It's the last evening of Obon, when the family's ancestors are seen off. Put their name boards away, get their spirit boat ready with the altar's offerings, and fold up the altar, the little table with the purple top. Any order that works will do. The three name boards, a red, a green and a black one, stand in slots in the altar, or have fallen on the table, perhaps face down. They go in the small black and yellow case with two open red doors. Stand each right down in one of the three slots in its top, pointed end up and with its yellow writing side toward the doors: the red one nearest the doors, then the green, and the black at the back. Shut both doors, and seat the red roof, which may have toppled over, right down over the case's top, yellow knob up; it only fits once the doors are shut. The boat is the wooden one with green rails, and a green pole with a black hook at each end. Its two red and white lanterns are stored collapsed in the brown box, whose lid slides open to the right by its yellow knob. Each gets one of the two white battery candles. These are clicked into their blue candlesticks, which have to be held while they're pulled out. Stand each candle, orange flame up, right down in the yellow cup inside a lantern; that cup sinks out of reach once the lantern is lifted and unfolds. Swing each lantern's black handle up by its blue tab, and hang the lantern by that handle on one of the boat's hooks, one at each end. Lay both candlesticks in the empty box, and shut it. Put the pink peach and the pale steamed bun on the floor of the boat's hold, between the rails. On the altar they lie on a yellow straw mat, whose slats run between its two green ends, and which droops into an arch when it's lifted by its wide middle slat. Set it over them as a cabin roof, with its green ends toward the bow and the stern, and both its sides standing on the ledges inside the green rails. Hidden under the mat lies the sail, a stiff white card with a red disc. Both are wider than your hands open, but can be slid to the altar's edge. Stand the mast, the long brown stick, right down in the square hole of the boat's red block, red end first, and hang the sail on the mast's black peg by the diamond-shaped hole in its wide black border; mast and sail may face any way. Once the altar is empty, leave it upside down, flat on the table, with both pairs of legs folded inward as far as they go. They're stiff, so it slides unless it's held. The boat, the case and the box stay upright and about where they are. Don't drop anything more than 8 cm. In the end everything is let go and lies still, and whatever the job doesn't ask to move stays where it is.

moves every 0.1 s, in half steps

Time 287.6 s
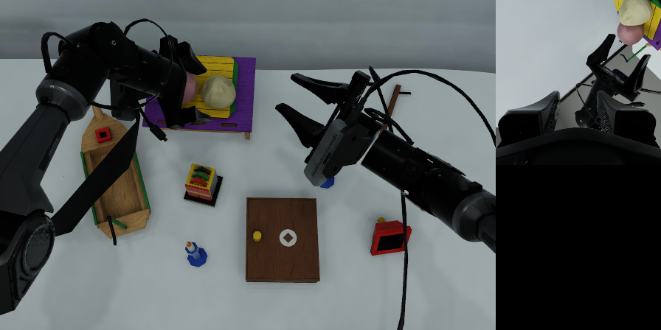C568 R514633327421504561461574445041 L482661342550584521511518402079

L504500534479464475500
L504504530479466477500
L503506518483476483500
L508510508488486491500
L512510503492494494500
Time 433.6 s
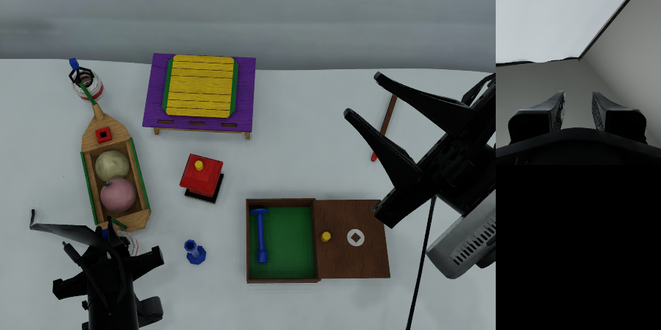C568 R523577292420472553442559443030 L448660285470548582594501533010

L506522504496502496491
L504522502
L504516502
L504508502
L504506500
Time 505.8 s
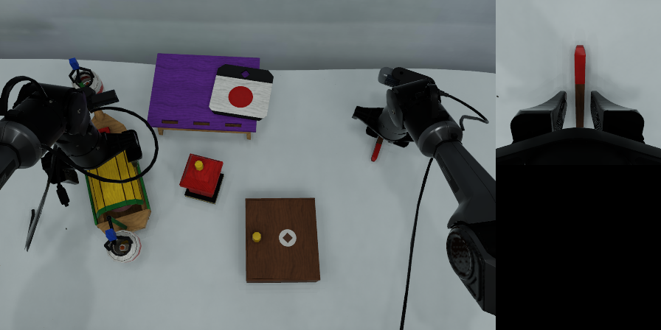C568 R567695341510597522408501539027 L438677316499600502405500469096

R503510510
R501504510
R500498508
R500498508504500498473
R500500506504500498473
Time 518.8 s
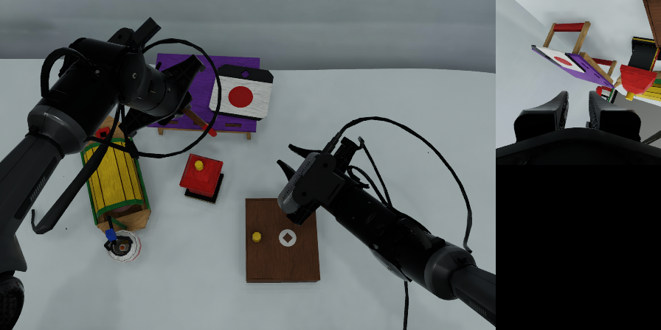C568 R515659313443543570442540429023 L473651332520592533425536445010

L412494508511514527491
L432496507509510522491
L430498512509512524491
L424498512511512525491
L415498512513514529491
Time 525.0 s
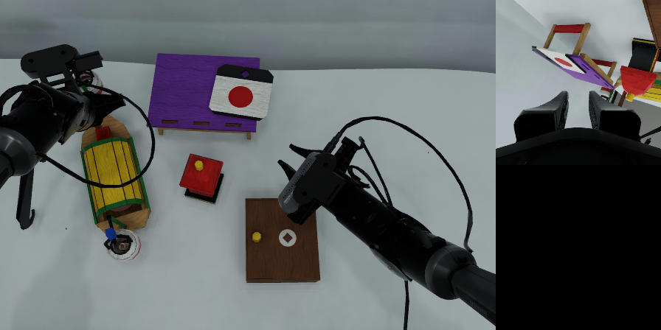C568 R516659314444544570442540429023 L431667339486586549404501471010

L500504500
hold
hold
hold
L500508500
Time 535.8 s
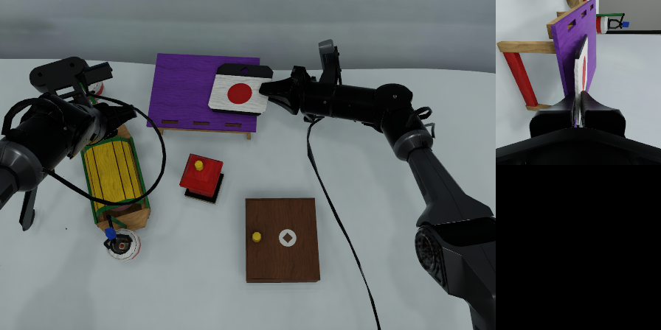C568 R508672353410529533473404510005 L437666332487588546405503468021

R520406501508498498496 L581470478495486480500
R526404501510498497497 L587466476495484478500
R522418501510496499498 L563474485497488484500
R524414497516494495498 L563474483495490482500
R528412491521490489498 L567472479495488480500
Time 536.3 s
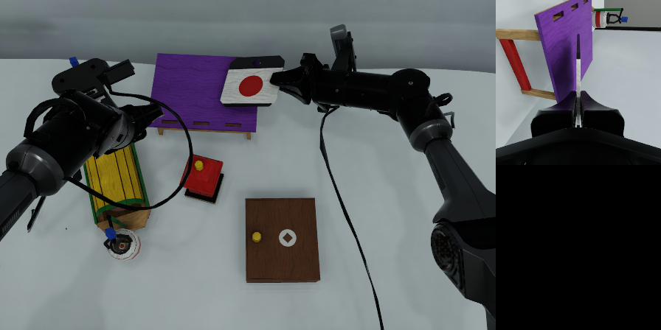C568 R513664354414536535465407509003 L451661327494591541410513459021

R533410486525488485498 L581466474493486478500
R526418491523488489498 L565472481495490484500
R525422489521488489498 L565470481495490484500
R525426483521488487498 L569470477495490482500
R531424478523488483498 L579464472493488478500
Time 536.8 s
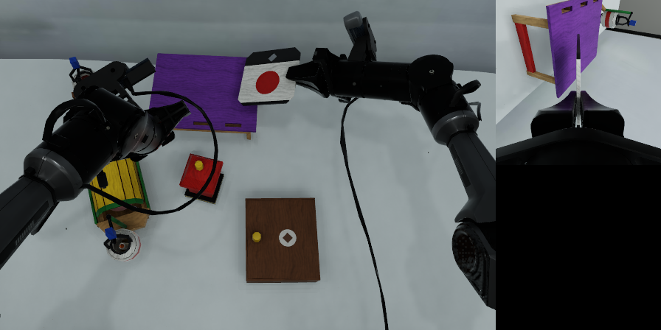C568 R520658352418545536452412500003 L465657321502593536415521452021

R521428483521488487498 L563470479495492482500
R523430485521490487498 L563470477495490482500
R525434481521490483498 L569468475493490480500
R531434478523490479498 L581464470491488476500
R523438487521492485498 L563470477493492482500
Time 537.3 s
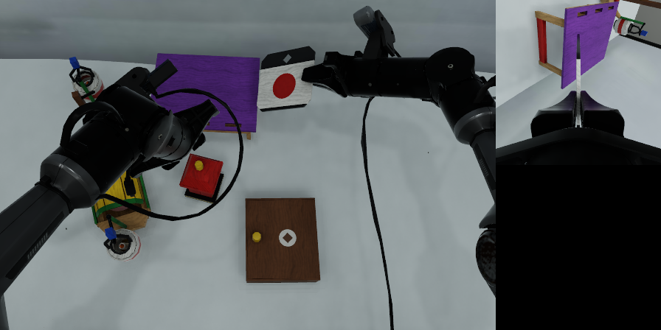C568 R525653349424554537439421490003 L478652315512594532422528444021

R519444485519492485498 L563470477493492482500
R515452481519490483498 L567468473493490480500
R513456475521490479498 L580464468491490476500
R507454482519490485498 L563470475493492482500
R503458482517490483498 L565472477493492480500
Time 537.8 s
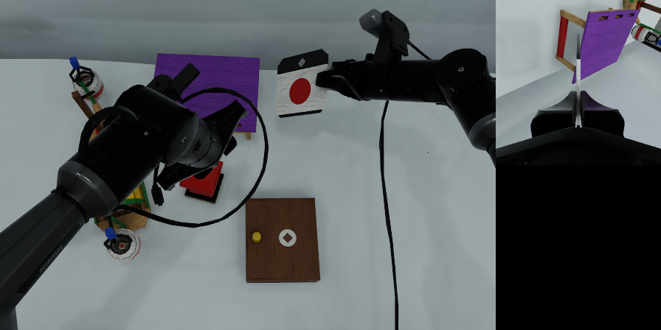C568 R530653346432562539429432484003 L489647310521594528429534439021

R499466478517490481498 L573474474493492478500
R499472474519490477498 L585472472491490474500
R493468480517490485498 L567478479493494480500
R495472476519490479498 L565502487493494482500
R496480468521490471498 L570526494493494484500
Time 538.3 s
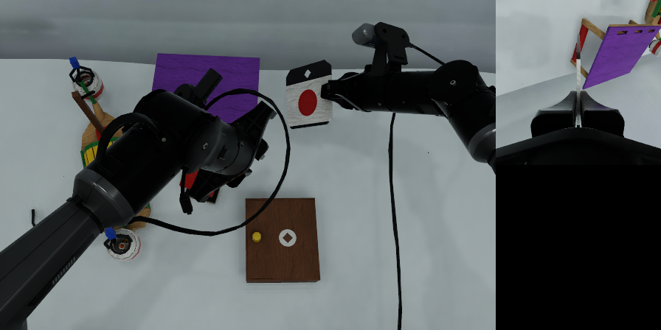C568 R532656341443570542418447477003 L502643305532591524438540433021

R498486460524490463498 L556526499495496488500
R496490458526488459498 L538518504500498492500
R500490458528488459498 L520504507
R502488458530488460498 L514500507
R502480460532490462498 L512500507
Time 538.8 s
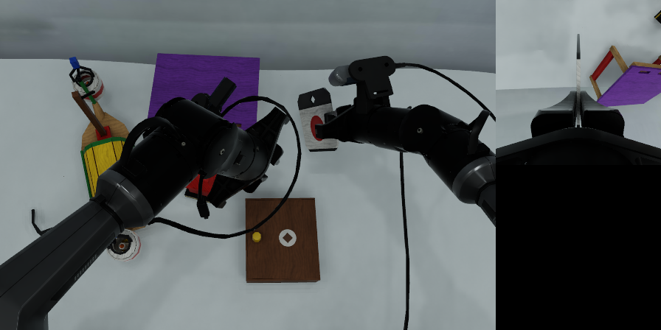C568 R534661331464579550408479466003 L507646305535591523440541431021

R502474462536490466498 L512500507
R500466462539488470498 L510502505
R500460462541486474498 L506502502
R496456462543482478498
R492456462543480480498
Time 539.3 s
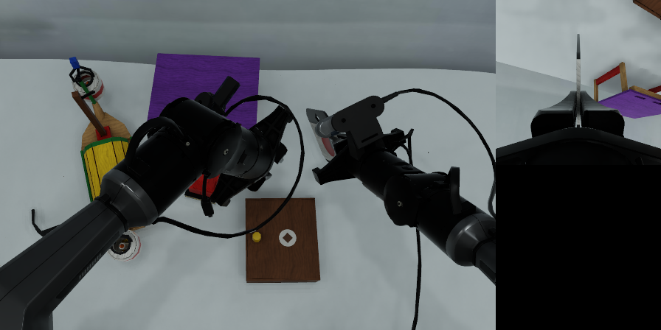C568 R535661321475571565411510455003 L508646305536590524440542431021

R480456461543476486498
R472456459541472488498
R458460460540466494498
R448466461538464496498
R446470463532466500498
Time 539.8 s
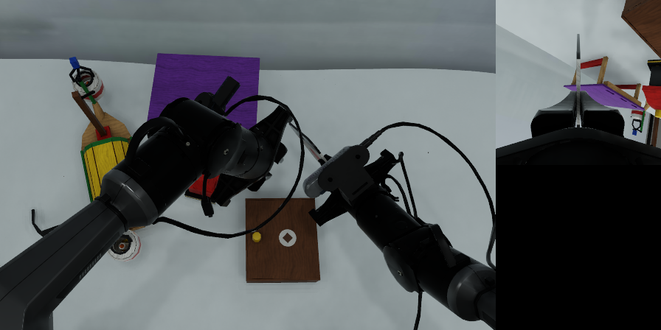C568 R530660312466558574423529443003 L508646305536590524440542431021

R450470468528470501498
R461472476522476503498
R473474487516484503498
R480478491512488503498
R484482493510492501498
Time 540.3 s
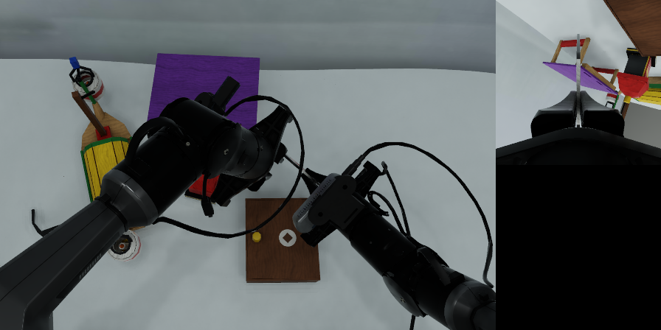C568 R522658305451547574435538434003 L508646305536590524440542431021

R484484493510494501498
R486486493508494502498
R488488495508494502498
R490488497508494500498
R490488497508494500498
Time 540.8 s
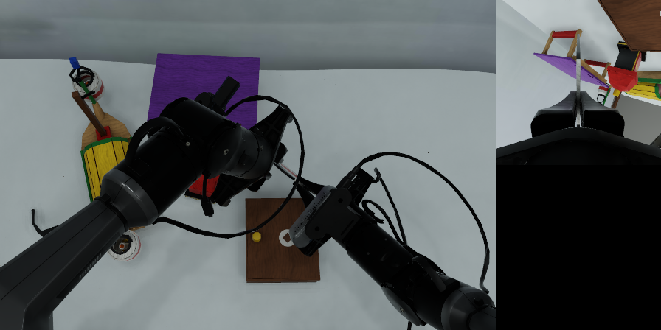C568 R519658302446543572439539431003 L508646305536590524440542431021

R492486500506496500498
R496486506
R501488510
R503488510
R503486512
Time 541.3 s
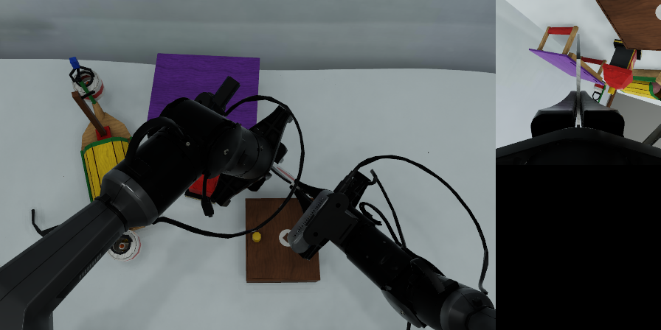C568 R518658301444542571441540430003 L508646305536590524440542431021

R505486512
R504488510
R503488510
R502490508
R502492506
R502496502
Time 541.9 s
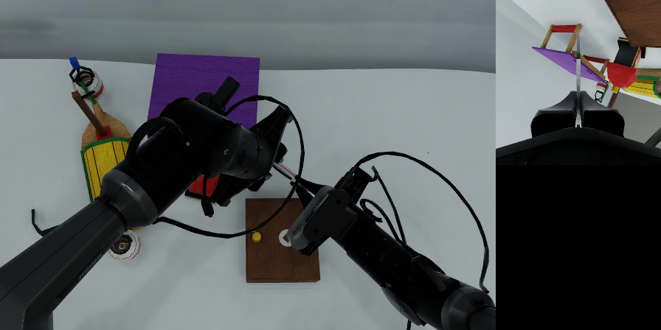C568 R518657302445542572440541431003 L508646305536590524440542431021

hold
hold
hold
L502516502
L504528504500500504500
L504534504
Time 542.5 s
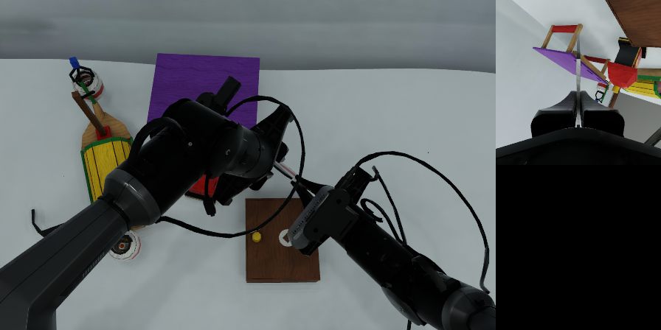C568 R519657302445542573440541431003 L509648306536590525441542432021

L504536502
L502532502
L502528504
L502526502
L502522502
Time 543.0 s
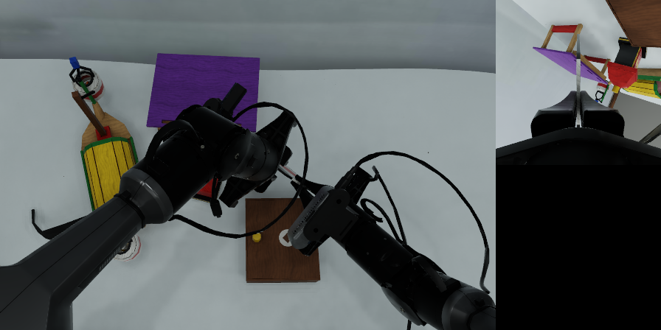C568 R519657302445542573440541431003 L511652307535590524441542431021

L500514500
L500506500
L502500500502500500479
L504496502502500498479
L502498502502500500492
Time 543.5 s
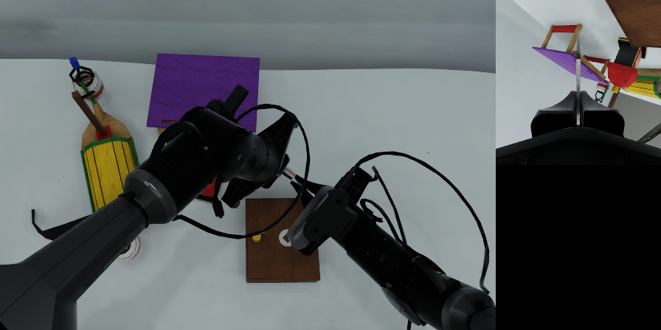C568 R518657302445542572440541431003 L511653307535590524441542431003

hold
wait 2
R500500500500500500518
R500500500500500500518
R500500500500500500513
hold
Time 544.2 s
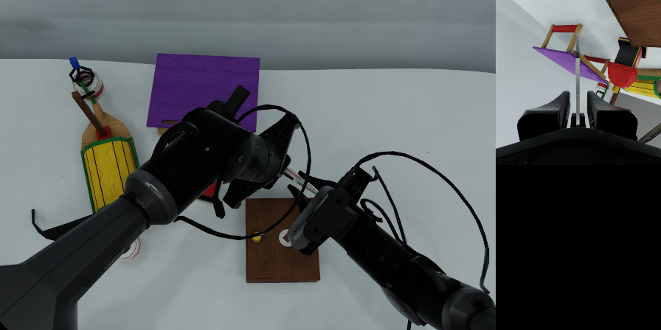C568 R519657302445542573440541431019 L512653307536590524441542431004

hold
hold
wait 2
R516486491502502502500
R531474482502504504500
R536470468
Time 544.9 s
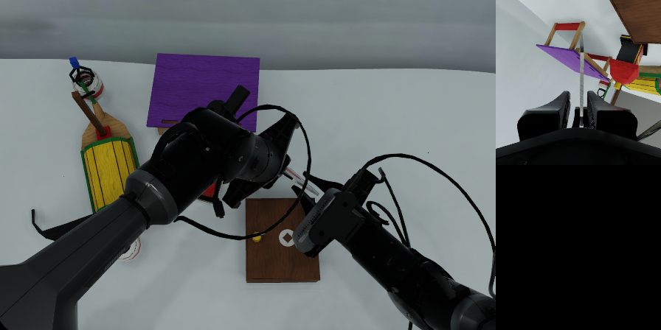C568 R521654301446540574439541433019 L511653307535590525441542431004

R538474460
R520492467498498500500 L475488515504502506497
R507508478496496496500 L451476528511504513497
R499514488496496496500 L449474529511504515497
R500514492 L437464531513506517497
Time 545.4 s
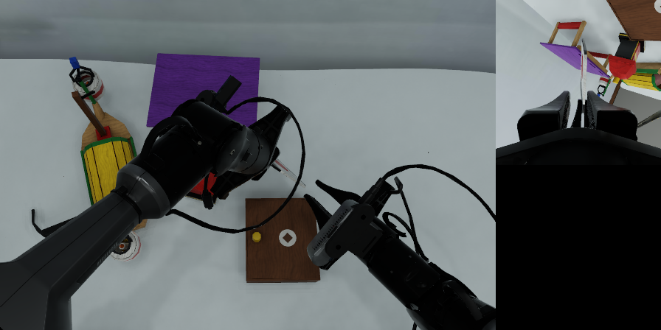C568 R524651296446540574439542432019 L506652311530591528437541434004

R502512494 L431456531515508521497
R502512494 L424450534515510523497
R502512494 L445460523511508517497
R502512494 L441468527511508519497
R502510494 L434474533513508521497
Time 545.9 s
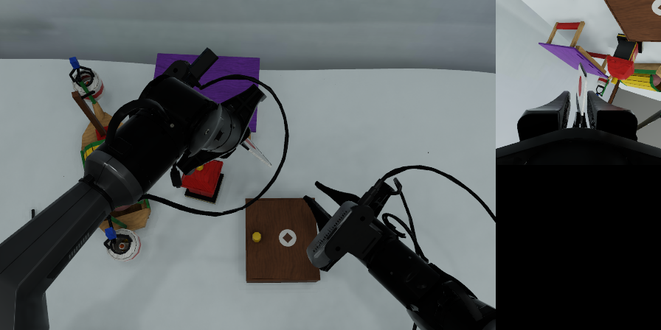C568 R524652296445541573440542432019 L494646317521591535429539441004

R502508496 L426474540515510525497
R502506498 L418476546517510527497
R502504500 L416478550517510527497
L418480548517510527497
L416482546515510527497
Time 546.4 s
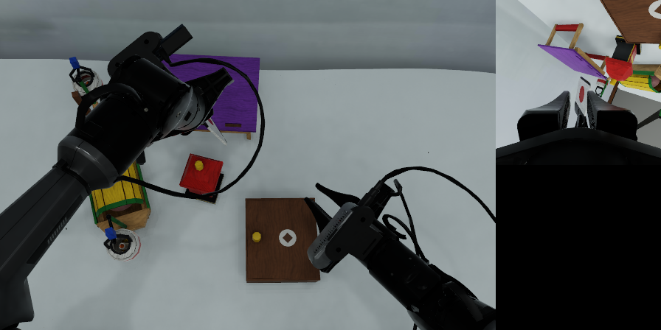C568 R524652296445541573440541431019 L481644326509590543420532449004

L416486546515512529497
L420488544513512527497
L418494538511516529497
L416500532508516532497
L421504526506516530497
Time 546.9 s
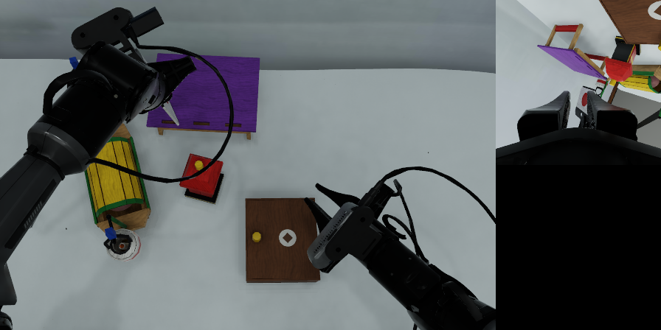C568 R524653296445541573440541431019 L465642335496586550411520459004

L423518516501514528497
L430528510499514524497
L436532505497512520497
L446526503497510516497
L466514502499508510497
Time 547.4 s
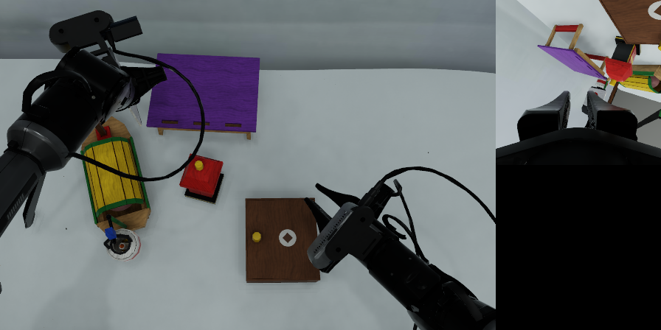C568 R524653296445541573440541431019 L451647337487585551406505468004

L474514497498504506497
L478514493
L477516489498502504497
L478512491
L478508491
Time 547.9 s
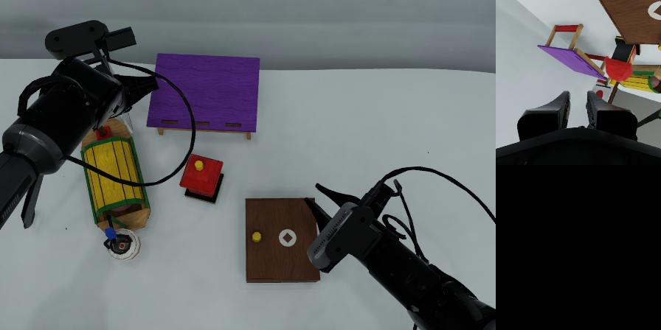C568 R524653296445541573440541431019 L447651336486586550405502469004

L480504493498500502497
L482504493
L482504493
L486502493
L492500494
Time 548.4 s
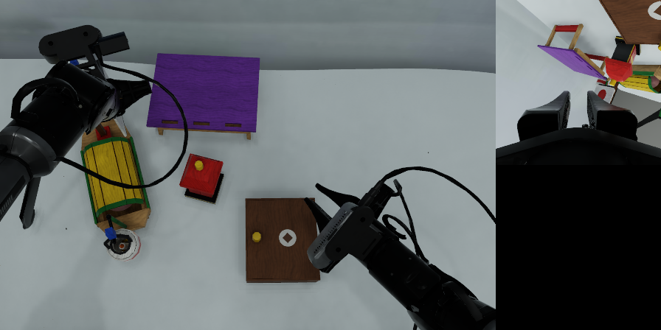C568 R524653296445541573440541431019 L445653336485586549405501469004

L494496496
L496494496
L496494496
L496494494
L496496496
L498498498
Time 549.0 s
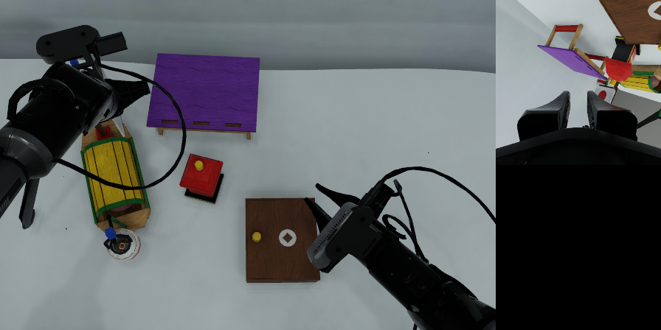C568 R524653296445541573440541431019 L444652335485586549405501469004

hold
hold
L494504496498500498497
L490506493498498496497
L492506494
L494506494
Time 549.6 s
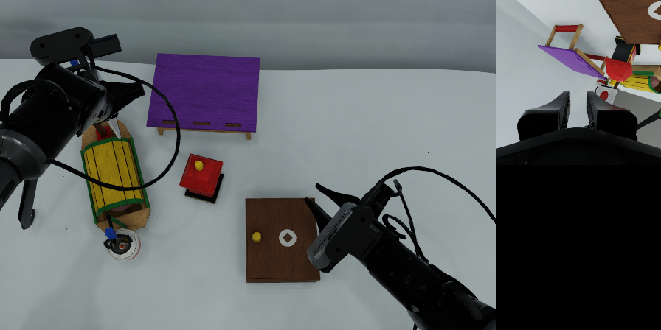C568 R524653296445541573440541431019 L442652335485586548405501469004

L492506494
L492506494
L492506496
L490506497
L492506496
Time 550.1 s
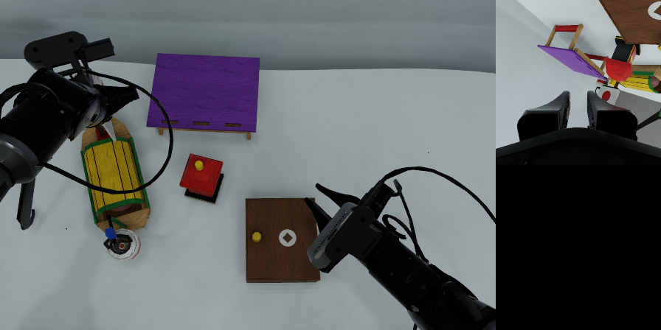C568 R524653296445541573440541431019 L440653334485586548405501469004

L492506494
L490506495
L492504496
L492506496
L492510498500500500497
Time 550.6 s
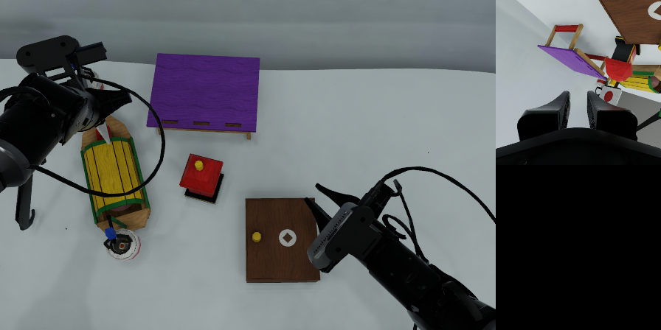C568 R524653296445541573440541431019 L437654333485586548405501469004

L492510498
L496508500
L498504500
hold
hold
hold
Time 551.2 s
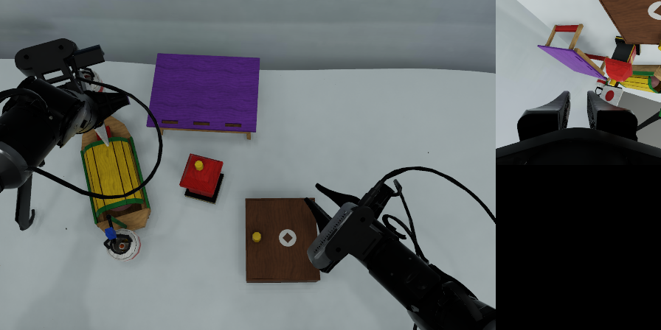C568 R524653296445541573440541431019 L436655333486586548405502469004

L500502502500502500514
L500500500500502500514
L500500500500500500511
hold
hold
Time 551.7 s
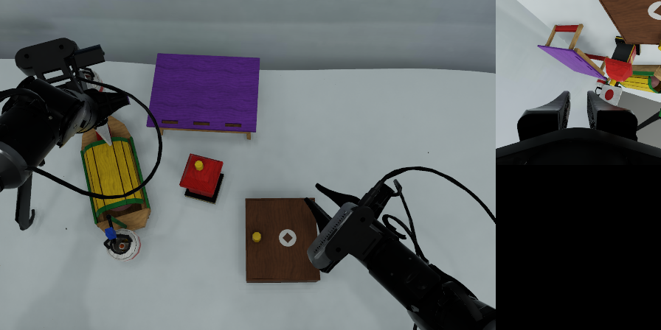C568 R524653296445541573440541431019 L436655333486586549405501470016

hold
hold
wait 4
R491506524510494494500 L509490488498504502500
R484510549517488487500 L517478475496506502500
R478510573527482483500 L518466469496506502500
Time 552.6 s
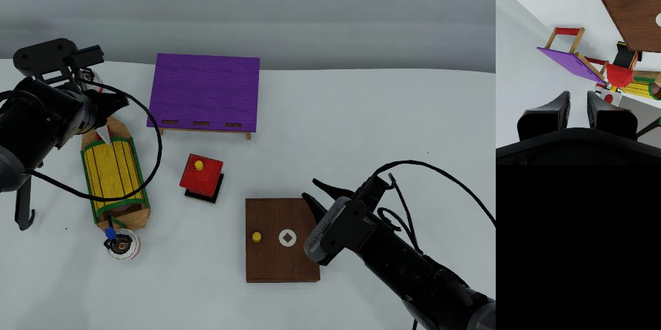C568 R524655298445542572442544431019 L436654332486586549405501470016

R472506584535476482500 L518458467
R477502565529480489500 L515468475
R477504563531478488500 L505480486498500498500
R477506569533478486500 L500490496500496498500
R481500555529482489500 L500494500
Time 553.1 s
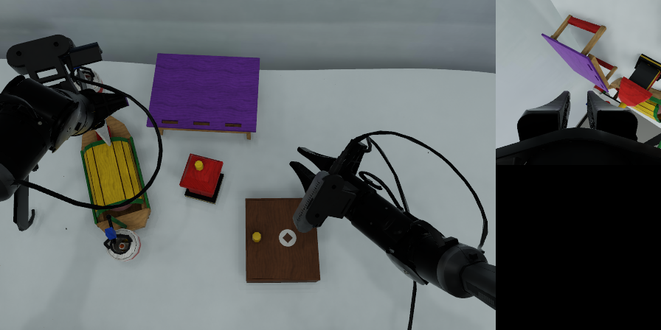C568 R520660314439535571460563434019 L438648328486586549404501471016

R481502557531480488505 L500496500
R479506563535478488505 L500496500
R480510575543474486505 L500496500
R480514575545474486500 L500496500
R481514569547474486500 L502496500
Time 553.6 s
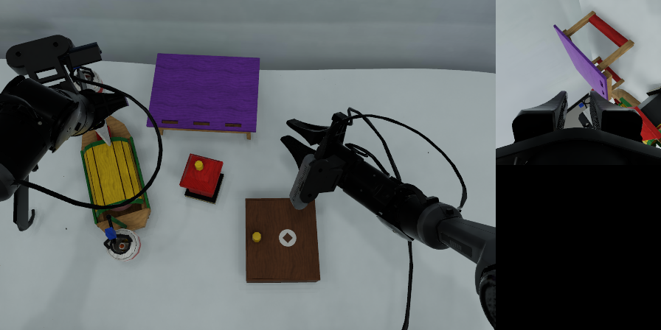C568 R517665329431525568477581446025 L438648328486586548405501470016

R483512565547474486500 L502496502
R485510561547476486505 L502494502
R487510557547476486505 L502496502
R487510551547478486500
R488512547547480486500
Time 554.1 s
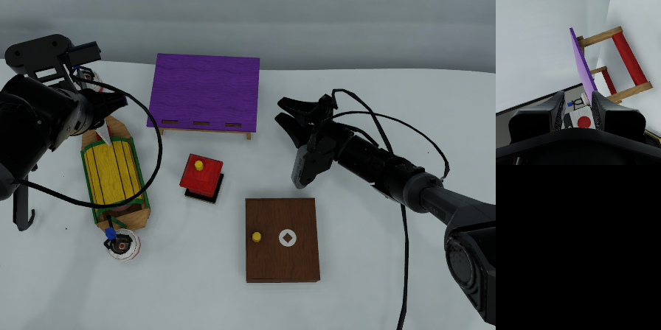C568 R515672342423514562494595471029 L438647328485586548405501470016

R484516539547482484500
R484516531543482484500
R485510519531486488500
R481504511520490493500
R478498507512494497500
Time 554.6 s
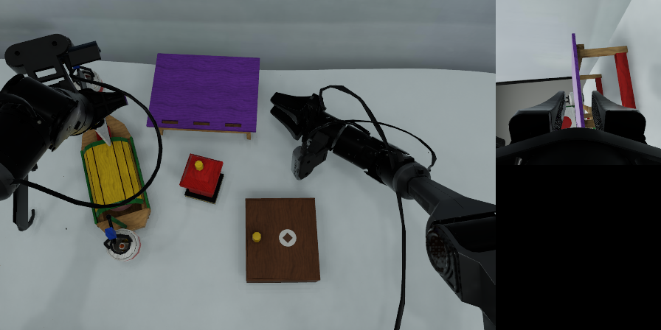C568 R513677347418510557505599490029 L438647328485586548405501470016

R474494507510494499500
R476496505508496500500
R472496503506496498500
R472498501504496498500
R474500503504496498500
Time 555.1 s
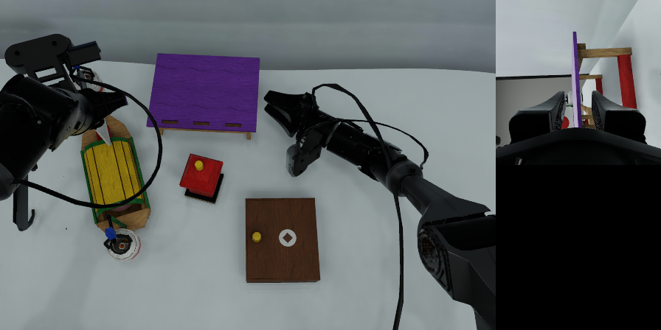C568 R510678349417508555506600495029 L438647328485586548405501470016

R478498503
R484498503
R488494501
R490492501
R490492501
R490492501
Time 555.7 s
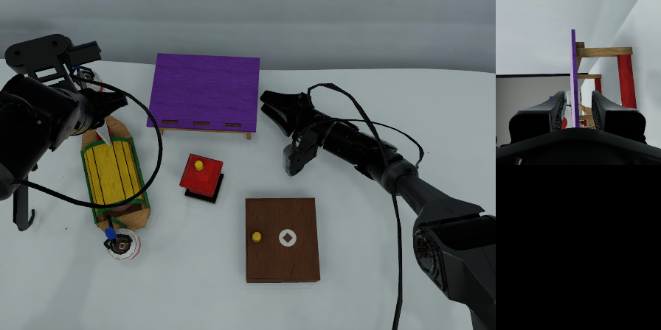C568 R508679349417508555507600496029 L438647328485586548405501470016

R492494500
R496496500
hold
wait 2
R488498509
R477500515
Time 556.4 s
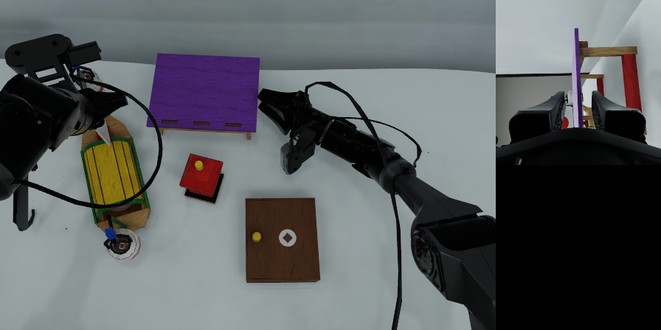C568 R507678350417507555506600496029 L438647328485586548405501470016

R471502515
R476506509
R482508507
R486506509
R486506509
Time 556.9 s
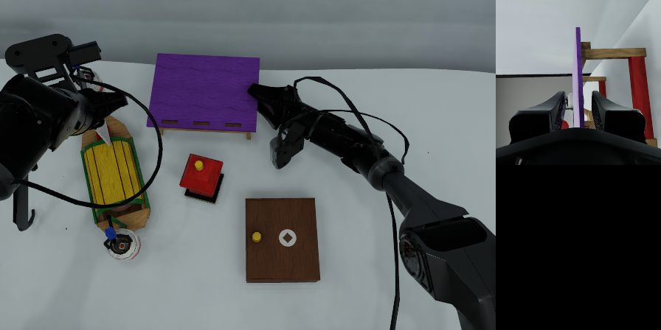C568 R502678353417507555506600496029 L438647328485586548405501470016

R484506509
R482506509
R484506509
R490504504
R496504502
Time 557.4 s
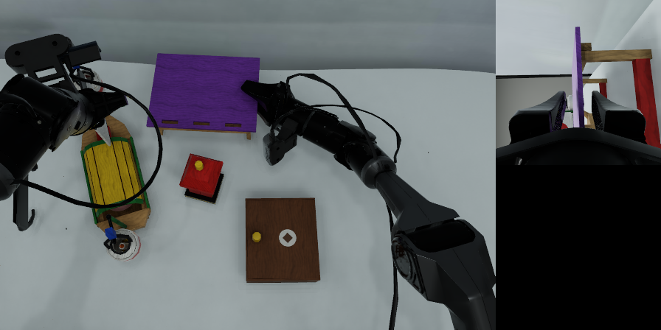C568 R500678355417508555507600496029 L438647328485586548405501470016

R498504500500500500471
R500504500500500500471
R500504498500500500484
hold
R500504498
R500504498
R500504498
R500504498
